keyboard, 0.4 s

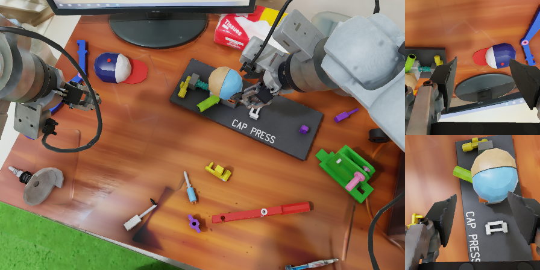R 75 692 322, -45 86 24, 51 3 86, 52. L -213 634 279, 14 95 28, -91 1 42, 55. Camera 842, 0 95 31, 100 0 0

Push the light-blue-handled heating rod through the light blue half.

R> a21 f2 s46 e10 x2
